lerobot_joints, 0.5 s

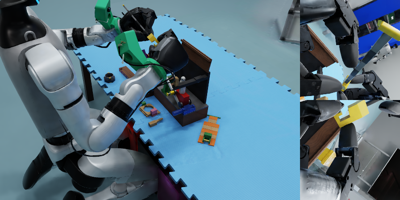R joints -9 -15 7 -24 -16 13 1, 317 -52 265, 33 88 -34, 73 -1 69, 16, tips 7 75 124, 4 100 117, -42 46 51. L joints -28 34 -30 0 -32 -10 3, 309 1 285, -21 -98 0, -78 17 -60, 21, tips -4 -75 127, -6 -104 123, -46 -48 60. Camera -94 -681 655, 41 67 -62, 85 -53 0
{"right_j1.pos": -8.8, "right_j2.pos": -15.2, "right_j3.pos": 6.7, "right_j4.pos": -23.9, "right_j5.pos": -16.3, "right_j6.pos": 13.5, "right_j7.pos": 1.1, "right_grip.pos": 17, "right_thumb_x.pos": 7.3, "right_thumb_y.pos": 74.5, "right_thumb_z.pos": 124.0, "right_index_x.pos": 4.1, "right_index_y.pos": 99.7, "right_index_z.pos": 117.2, "right_middle_x.pos": -42.2, "right_middle_y.pos": 45.9, "right_middle_z.pos": 51.0, "left_j1.pos": -28.0, "left_j2.pos": 34.1, "left_j3.pos": -30.2, "left_j4.pos": -0.3, "left_j5.pos": -32.5, "left_j6.pos": -9.7, "left_j7.pos": 2.6, "left_grip.pos": 22, "left_thumb_x.pos": -4.5, "left_thumb_y.pos": -74.9, "left_thumb_z.pos": 127.2, "left_index_x.pos": -5.9, "left_index_y.pos": -103.7, "left_index_z.pos": 122.9, "left_middle_x.pos": -46.1, "left_middle_y.pos": -47.8, "left_middle_z.pos": 60.0}

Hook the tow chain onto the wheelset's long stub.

{"right_j1.pos": -8.8, "right_j2.pos": -15.2, "right_j3.pos": 6.7, "right_j4.pos": -23.9, "right_j5.pos": -16.3, "right_j6.pos": 13.5, "right_j7.pos": 1.1, "right_grip.pos": 0, "right_thumb_x.pos": 7.2, "right_thumb_y.pos": 74.4, "right_thumb_z.pos": 124.0, "right_index_x.pos": 4.0, "right_index_y.pos": 100.2, "right_index_z.pos": 117.4, "right_middle_x.pos": -42.2, "right_middle_y.pos": 45.9, "right_middle_z.pos": 50.9, "left_j1.pos": -28.4, "left_j2.pos": 32.3, "left_j3.pos": -32.0, "left_j4.pos": -1.9, "left_j5.pos": -30.6, "left_j6.pos": -7.9, "left_j7.pos": 5.5, "left_grip.pos": 10, "left_thumb_x.pos": -4.3, "left_thumb_y.pos": -76.2, "left_thumb_z.pos": 126.8, "left_index_x.pos": -5.6, "left_index_y.pos": -102.8, "left_index_z.pos": 122.6, "left_middle_x.pos": -46.1, "left_middle_y.pos": -47.8, "left_middle_z.pos": 60.0}
